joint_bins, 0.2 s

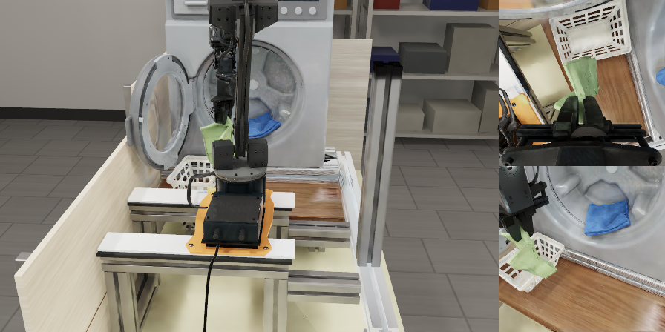R joints 15 -18 42 2 65 124, 193 55 205, -1 1 -100, 94 -35 -2, 9. Camera -897 -102 580, 91 9 -40, 9 -100 0

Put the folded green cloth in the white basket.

150 140 118 127 126 129 0
